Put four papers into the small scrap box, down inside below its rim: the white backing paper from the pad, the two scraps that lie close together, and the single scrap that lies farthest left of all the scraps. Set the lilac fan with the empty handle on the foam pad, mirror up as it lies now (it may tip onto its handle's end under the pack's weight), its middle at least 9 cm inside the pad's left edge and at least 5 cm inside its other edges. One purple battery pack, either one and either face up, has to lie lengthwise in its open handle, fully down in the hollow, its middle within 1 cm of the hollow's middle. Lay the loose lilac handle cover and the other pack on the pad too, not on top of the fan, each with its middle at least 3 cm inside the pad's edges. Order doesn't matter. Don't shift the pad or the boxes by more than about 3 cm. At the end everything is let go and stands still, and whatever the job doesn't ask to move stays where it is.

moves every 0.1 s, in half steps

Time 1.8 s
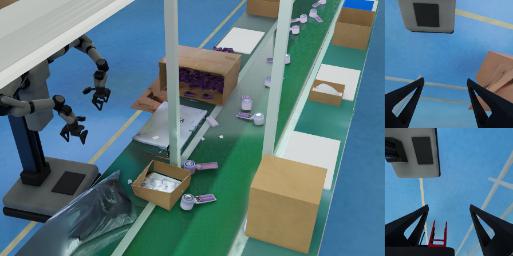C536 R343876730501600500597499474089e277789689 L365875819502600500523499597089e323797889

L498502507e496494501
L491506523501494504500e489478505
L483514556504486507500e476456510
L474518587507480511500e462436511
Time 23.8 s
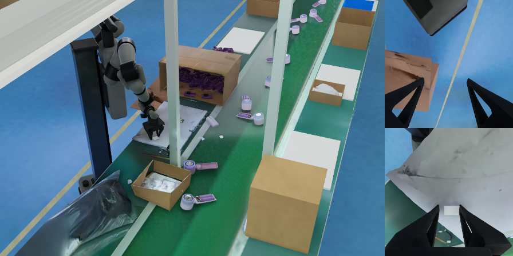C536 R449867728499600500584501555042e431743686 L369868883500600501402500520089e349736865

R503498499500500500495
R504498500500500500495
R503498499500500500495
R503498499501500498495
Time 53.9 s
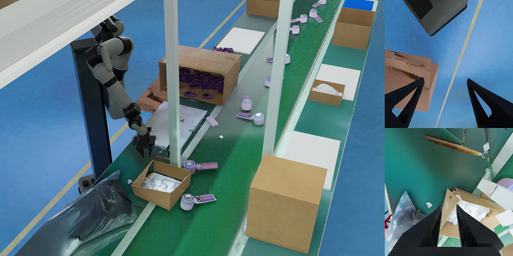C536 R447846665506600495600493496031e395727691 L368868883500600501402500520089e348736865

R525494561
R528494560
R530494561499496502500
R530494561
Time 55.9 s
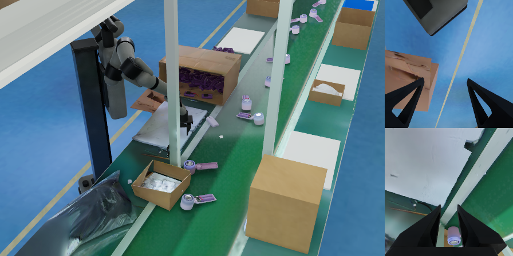C536 R489853715503600498600497505035e433739687 L368868883500600501402500520089e348736865

R557508545501496503500
R559508546
R556508542501496503500
R546506535
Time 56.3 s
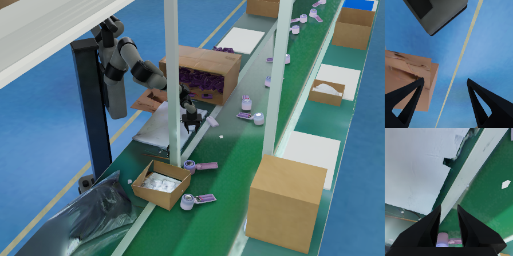C536 R501855724501600499600499508035e444745691 L368868883500600501402500520089e348736865

R535504529
R521500518
R518498514500500500505
R519498511499500502505
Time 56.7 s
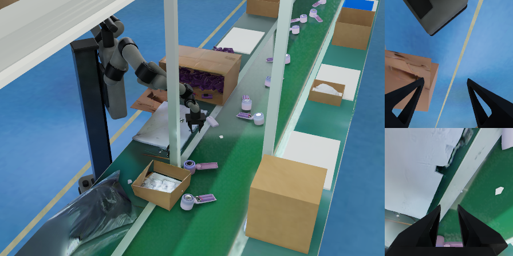C536 R505857728500600499600500509037e448748693 L368868883500600501402500520089e348736865

R523496512
R520496513
R516496509
R515496506
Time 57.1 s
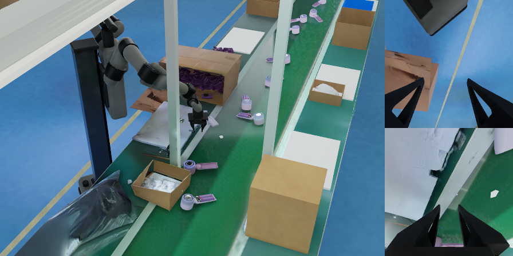C536 R508857730500600499600500509039e451750694 L368868883500600501402500520089e348736865

R515496506
R515496506
R514494508500500500500
R511494505
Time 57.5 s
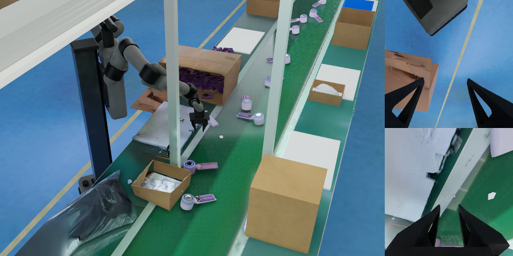C536 R509858731500600499600500509039e452751695 L368868883500600501402500520089e348736865

R508492501
R504494500
R504492500
R504492500
R504492500
R504494500
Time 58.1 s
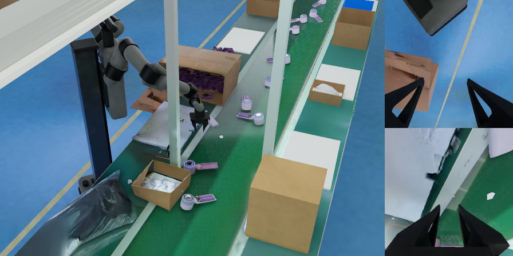C536 R510858731500600500600500509039e453751695 L368868883500600501402500520089e348736865

R503494499
R501496498
R503496499
R503496499
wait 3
R503522499503498499500
R506544501
R501558503
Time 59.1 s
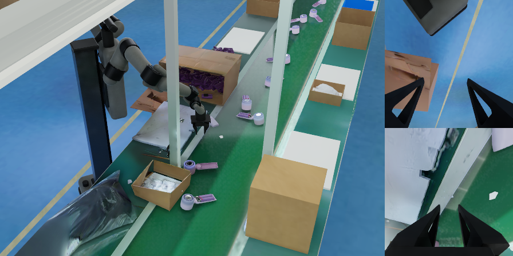C536 R511862730500600499600500508039e454753696 L368868883500600501402500520089e348736865

R497554512
R501534512
R502522505
R503508503501496498495
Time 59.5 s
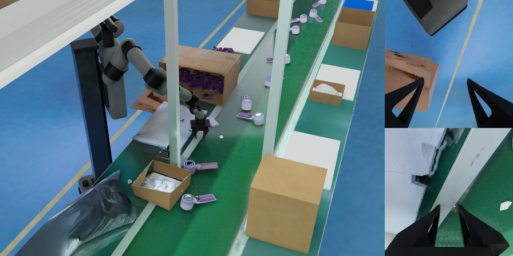C536 R510869731499600500600501508039e456758697 L368868883500600501402500520089e348736865

R502502505501496498495
R500502504501498498495
R500502504500500500495
R500502504500500500495
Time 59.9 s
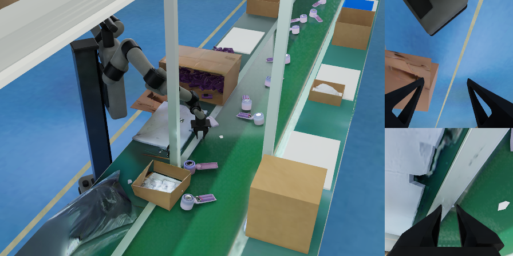C536 R511869731500600500600500509030e457758697 L368868883500600501402500520089e348736865

R498502505502498501495
R498502505502498501495
R497502503500500500495
R497502503500500500495
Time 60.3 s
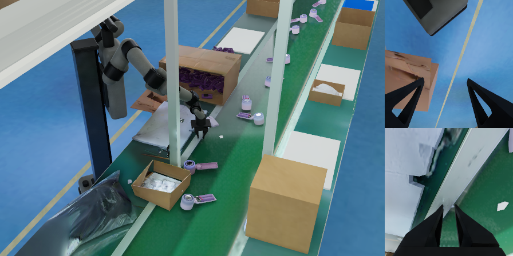C536 R511869731500600500600500510024e457758697 L368868883500600501402500520089e349736865

R498500504500500500495
R498500504502500501495
R498500504502500501495
R498500499500500500495
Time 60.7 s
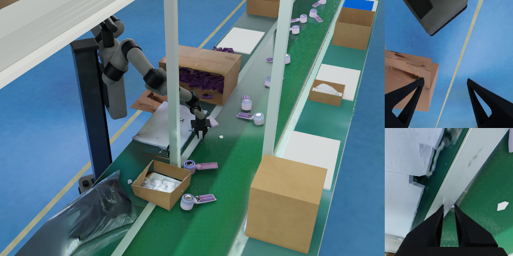C536 R511869731500600500600500509022e456758697 L369868883500600501402500520089e349736865

R496476498500500500509
R498450499
R502428501
R509420489
